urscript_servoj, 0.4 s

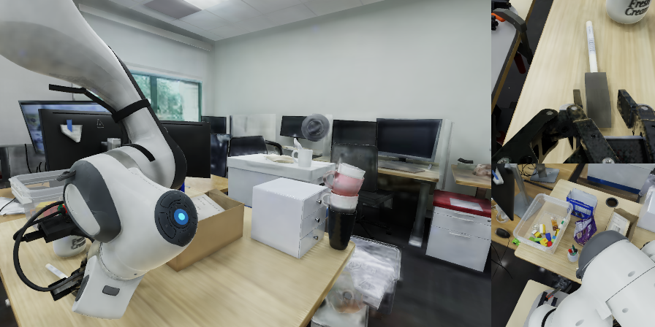R joints -13 19 -28 -140 43 105 10, 301 -95 29, -7 80 -60, 100 9 0, 42. Camera 138 -597 360, 81 56 -19, 57 -82 3
servoj([-0.2263, 0.3399, -0.4910, -2.4491, 0.7487, 1.8245, 0.1805])
rq_move(136)

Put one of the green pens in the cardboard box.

servoj([-0.1848, 0.1168, -0.4838, -2.4673, 0.5842, 1.7791, 0.2206])
rq_move(137)
